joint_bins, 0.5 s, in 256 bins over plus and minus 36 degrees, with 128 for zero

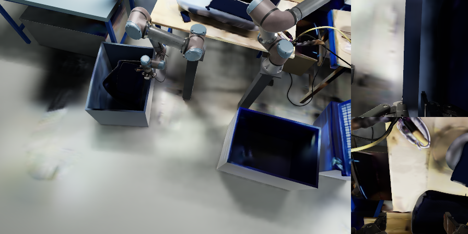R joints 44 -127 111 -94 -70 -41, 373 -369 1140, 47 0 -88, 2 100 1, 87. L joints 182 -16 126 -198 -95 84, -125 666 379, 10 -3 -99, -17 99 -5, 22. Camera -1162 218 2044, 39 7 -92, 24 -97 3

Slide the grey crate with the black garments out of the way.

128 128 128 128 128 128 255 125 133 134 117 128 125 1
